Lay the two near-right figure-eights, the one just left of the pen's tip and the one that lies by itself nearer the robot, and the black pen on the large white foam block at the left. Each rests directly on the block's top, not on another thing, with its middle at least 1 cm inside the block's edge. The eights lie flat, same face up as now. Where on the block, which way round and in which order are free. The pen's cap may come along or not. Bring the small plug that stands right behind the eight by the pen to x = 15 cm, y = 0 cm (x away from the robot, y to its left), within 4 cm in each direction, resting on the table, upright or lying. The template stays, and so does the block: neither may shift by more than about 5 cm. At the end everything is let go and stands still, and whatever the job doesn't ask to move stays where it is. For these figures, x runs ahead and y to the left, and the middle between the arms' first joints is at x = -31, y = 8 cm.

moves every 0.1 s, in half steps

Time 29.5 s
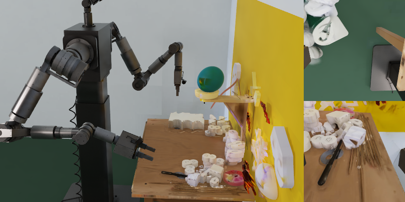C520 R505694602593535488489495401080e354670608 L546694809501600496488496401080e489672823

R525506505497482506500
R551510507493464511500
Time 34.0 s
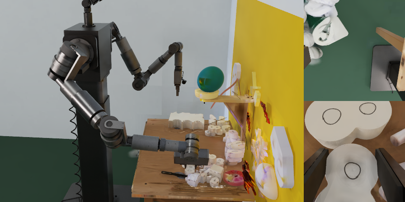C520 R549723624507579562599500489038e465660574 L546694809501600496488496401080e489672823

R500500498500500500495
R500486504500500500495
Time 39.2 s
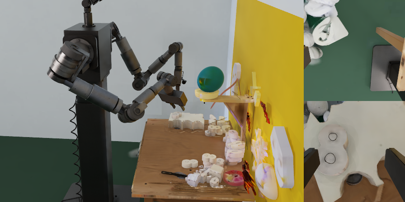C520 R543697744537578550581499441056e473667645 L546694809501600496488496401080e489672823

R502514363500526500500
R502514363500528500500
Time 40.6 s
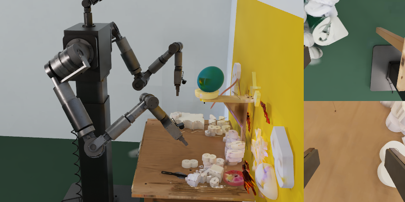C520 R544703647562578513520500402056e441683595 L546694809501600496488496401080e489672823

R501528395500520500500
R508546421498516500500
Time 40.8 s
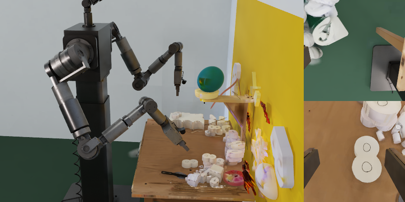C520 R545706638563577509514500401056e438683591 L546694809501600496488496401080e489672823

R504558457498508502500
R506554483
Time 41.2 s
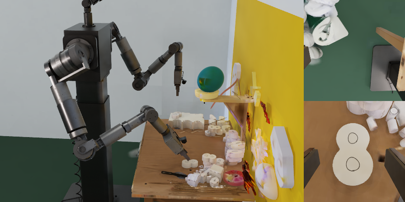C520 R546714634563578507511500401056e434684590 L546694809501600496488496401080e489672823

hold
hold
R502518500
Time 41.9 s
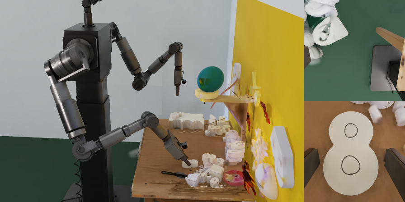C520 R547722633563577507511500401056e432684591 L546694809501600496488496401080e489672823

R502522502
R502512500500498500495
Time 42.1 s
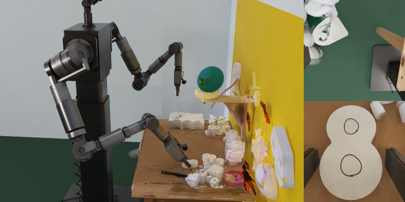C520 R547723634563577507511500401055e431685591 L546694809501600496488496401080e489672823

R500504500500498500495
R500500500500500500489
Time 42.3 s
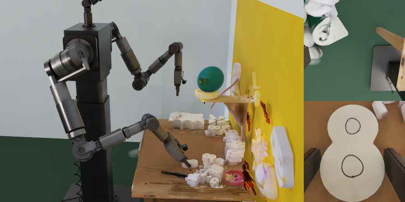C520 R547724634563577507512500401050e431685591 L546694809501600496488496401080e489672823

R500500500500500500489
R500500500500500500489
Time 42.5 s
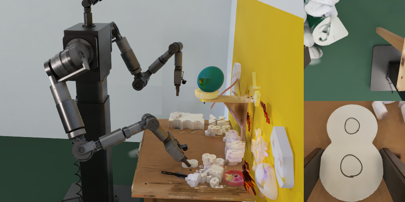C520 R547724634563577507512500401044e431685591 L546694809501600496488496401080e489672823

R500500500500500500489
R500500500500500500489
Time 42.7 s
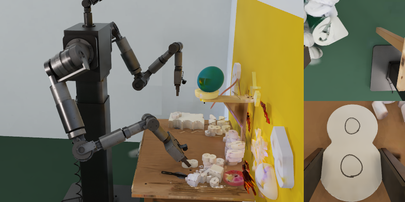C520 R547724634563577507512500401042e431685591 L546694809501600496488496401080e489672823

R500500500500500500495
R500500500500500500495
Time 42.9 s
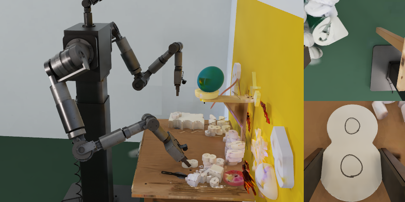C520 R547724634563577507512500401042e431685591 L546694809501600496488496401080e489672823

R500486500500500500495
R500470500500500500505
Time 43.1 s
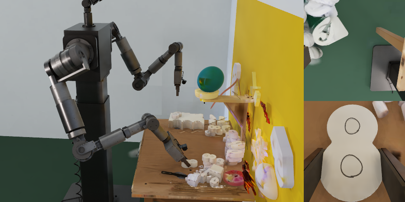C520 R547723634562578507512500401042e432685591 L546694809501600496488496401080e489672823

R502452500
R502442498
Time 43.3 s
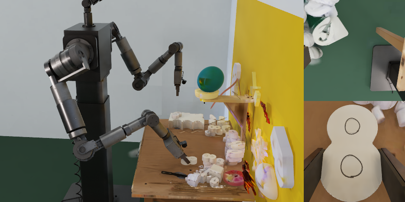C520 R546720634562578507512499401042e433684591 L546694809501600496488496401080e489672823

R504462500
R504486500
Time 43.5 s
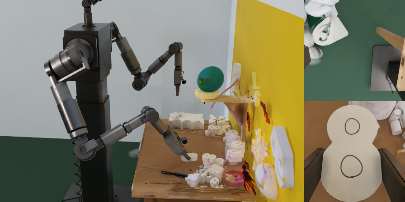C520 R547715634563577507513499401042e434684590 L546694809501600496488496401080e489672823

hold
hold
R507494529
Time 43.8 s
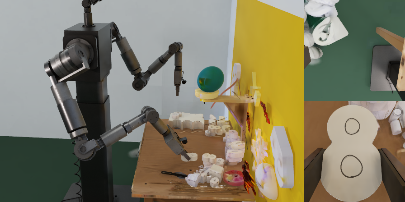C520 R547715634563578507512499401042e435684591 L546694809501600496488496401080e489672823

R512490559500498500500
R520482594502488500500
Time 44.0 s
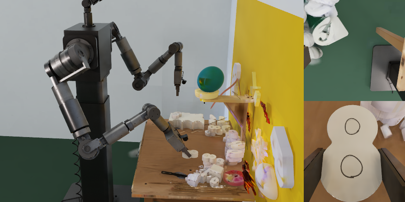C520 R548713641563578508514500401042e438684595 L546694809501600496488496401080e489672823

R522480612502480500500
R527476624500476500500
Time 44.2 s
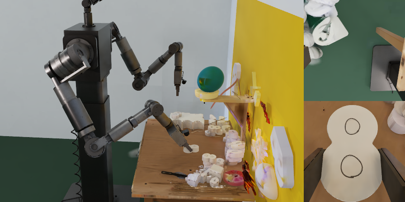C520 R551711653562578513521500402042e444684601 L546694809501600496488496401080e489672823

R527476628500476500500
R527474628502474498500e552490571
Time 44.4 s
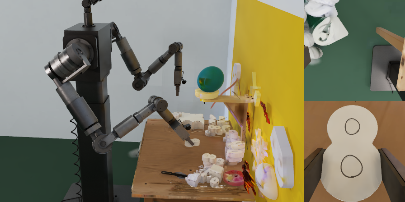C520 R553710663560578517527500404042e449683605 L546694809501600496488496401080e489672823

R525476628502472498500e549486569
R523478628502472500500
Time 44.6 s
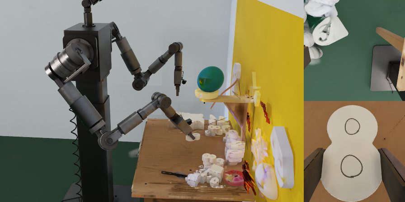C520 R556708679558578525540500408042e455681614 L546694809501600496488496401080e489672823

R525474628500470500500
R525474628500470500500
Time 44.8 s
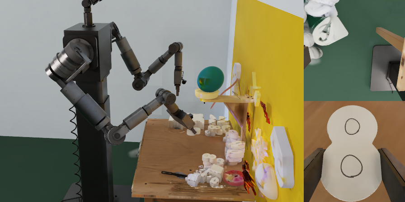C520 R558706692554578531549500413042e461678620 L546694809501600496488496401080e489672823

R525474628500470500500
R523476626500470500500
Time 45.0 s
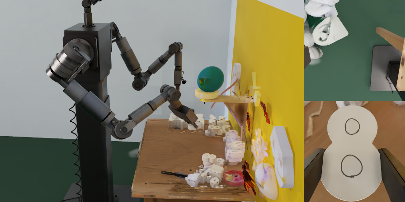C520 R561704704551578537559500419042e467674627 L546694809501600496488496401080e489672823

R525474626502472498500e548456575
R523474626502474498500e547450580
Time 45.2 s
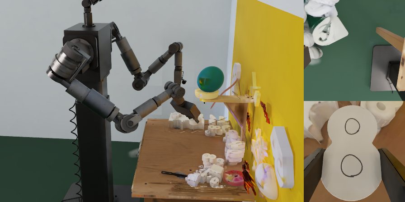C520 R563702717547578542567500425042e472670634 L546694809501600496488496401080e489672823

R521474628500474500500
R523480626500476500500
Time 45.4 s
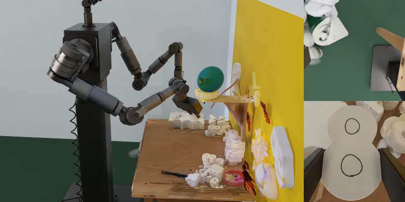C520 R566700730543578546573500432042e477663643 L546694809501600496488496401080e489672823

R523484624500480500500
R516510599500488500500
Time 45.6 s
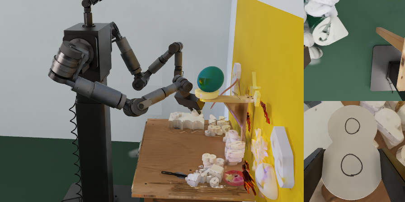C520 R568699742540577549577500437042e480657651 L546694809501600496488496401080e489672823

R510532579
R501548544
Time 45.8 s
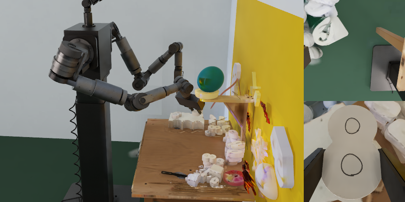C520 R569704748540577549578500437042e480654656 L546694809501600496488496401080e489672823

R496552521
R498538504
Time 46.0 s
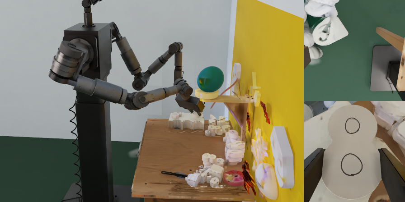C520 R570708750540577549578500438042e480653658 L546694809501600496488496401080e489672823

R498526500
R498512500500500500520
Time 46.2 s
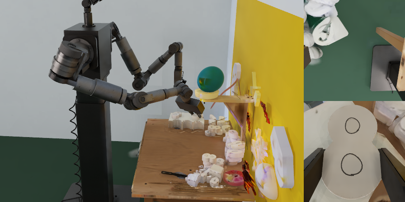C520 R570710749540577549578500437048e479654659 L546694809501600496488496401080e489672823

R498504500500500500520
R500500500500498500507
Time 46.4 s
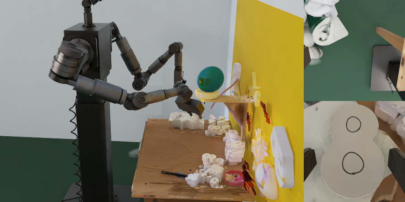C520 R569711750540577549578500438062e479654659 L546694809501600496488496401080e489672823

hold
hold
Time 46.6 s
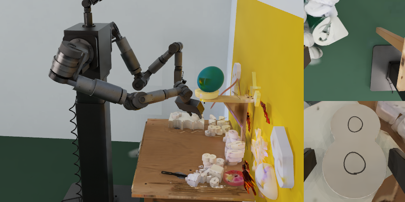C520 R569711750539577550579500438062e479654659 L546694809501600496488496401080e489672823

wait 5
R500470500
R498440498
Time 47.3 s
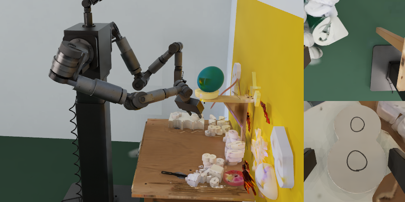C520 R568707750539578549579500438062e480654658 L546694809501600496488496401080e489672823

R492434463500508500500
R484446427500516500500
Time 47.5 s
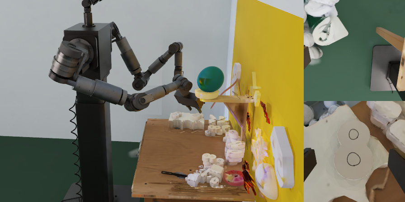C520 R567700745541578548576500435062e480656654 L546694809501600496488496401080e489672823

R475478398500522498500
R470502383500524498500
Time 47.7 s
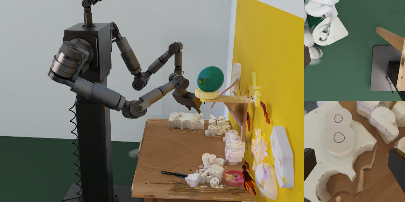C520 R565697735545577545570500429062e477662646 L546694809501600496488496401080e489672823

R465514377500526500500
R465514377500528500500
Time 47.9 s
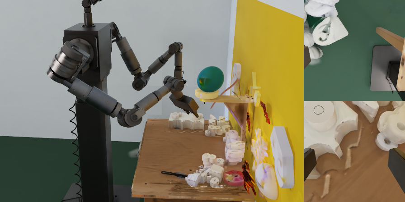C520 R561698722549577540563500422062e472669638 L546694809501600496488496401080e489672823

R465512377500530500495
R465512377500530500495
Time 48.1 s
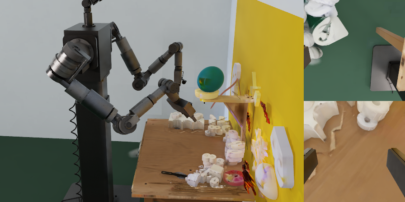C520 R558699713552577536556500417059e468673633 L546694809501600496488496401080e489672823

R465512379500530500489
R463512379500532502489
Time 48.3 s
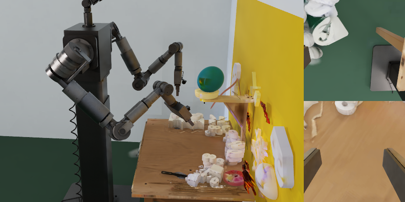C520 R554700697557577528544500410051e461678625 L546694809501600496488496401080e489672823

R463510379500532502490
R465510379500532500493
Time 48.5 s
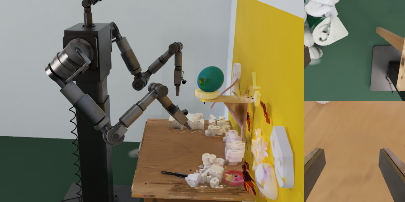C520 R550700685559578521533500406045e456681620 L546694809501600496488496401080e489672823

R465510379498532500491
R461510379498532500492e438526464
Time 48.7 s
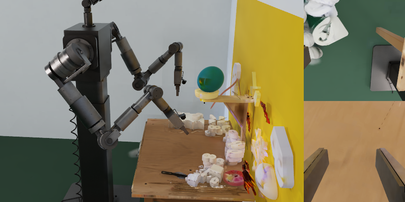C520 R547701672562578513521500402039e450684615 L546694809501600496488496401080e489672823

R463508379500532500491e436522466
R461512381502532502493
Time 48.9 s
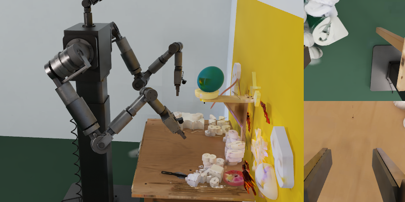C520 R543702660563578506510500400033e444686612 L546694809501600496488496401080e489672823

R463510379500532500492
R461510377498532500494
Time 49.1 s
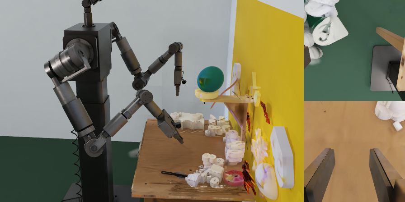C520 R540702651563578501501500400029e440687609 L546694809501600496488496401080e489672823

R461510379498530502500
R461508379500528500500
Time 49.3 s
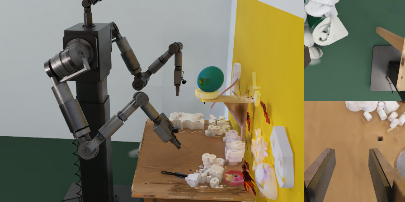C520 R537703638562578494490500401028e435687604 L546694809501600496488496401080e489672823

R463508381500526500500e440504462
R464512385498524502500e442500466
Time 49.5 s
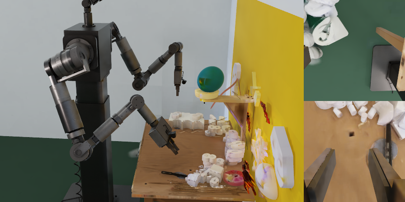C520 R533704626562578488480500402028e429688600 L546694809501600496488496401080e489672823

R479530412500518500500
R491546433500514500500
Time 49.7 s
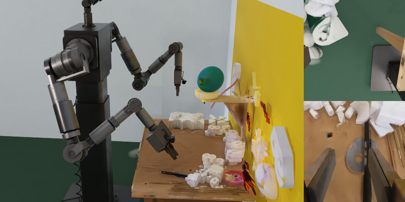C520 R531707615561577483472500404028e423687596 L546694809501600496488496401080e489672823

R498554462498508502500
R507550485
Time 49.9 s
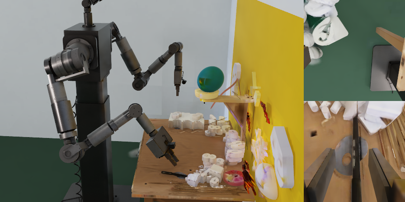C520 R532712612561577481470500405028e421688595 L546694809501600496488496401080e489672823

R504528496
R498510498
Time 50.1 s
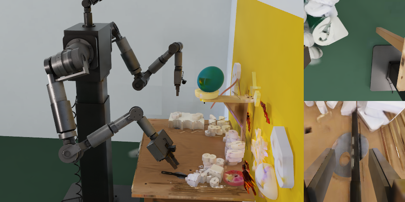C520 R532715611560578481470500405028e420688595 L546694809501600496488496401080e489672823

hold
hold
R504518496
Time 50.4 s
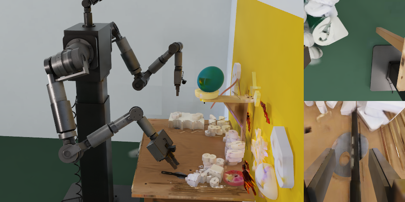C520 R532715611560577481470500405028e419688595 L546694809501600496488496401080e489672823

R507534491502498500500
R507542491
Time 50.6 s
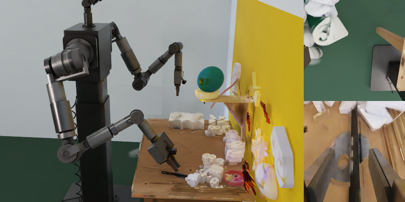C520 R533718610561577482470501404028e418688595 L546694809501600496488496401080e489672823

R507542491
R506530497
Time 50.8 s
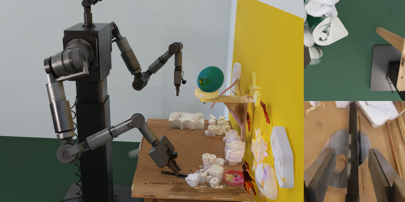C520 R534722610561578482471501404028e417688594 L546694809501600496488496401080e489672823

R504522500
R502510500500500502495
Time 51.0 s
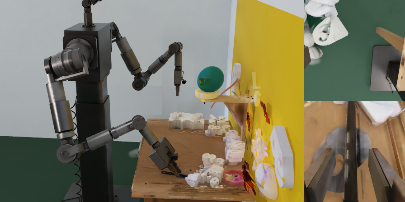C520 R534724609560578482471500404026e417688594 L546694809501600496488496401080e489672823

R500504500500500502495
R502500500500500500489
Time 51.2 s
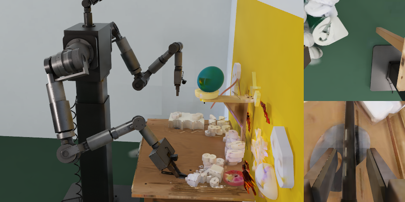C520 R534725609560578482470500405021e417688595 L546694809501600496488496401080e489672823

R500500500500500500489
R500500500500500500491
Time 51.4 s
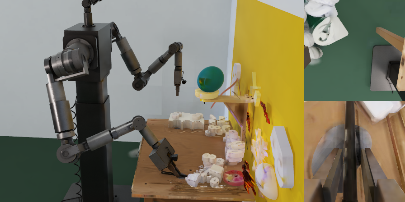C520 R534725609560578482470500405014e417688595 L546694809501600496488496401080e489672823

R500500500500500500492
R500500500500500500494
